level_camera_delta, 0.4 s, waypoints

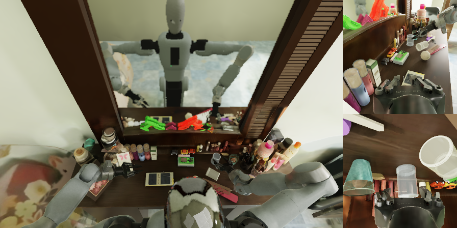R 333 1162 594, -26 53 81, -96 -4 -28, 71. L -172 1050 472, 79 50 34, 40 0 -92, 25. Camera 1228, 1 76 65, 100 -1 0

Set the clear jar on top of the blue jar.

R505467445461538555501 L500500500500500500501
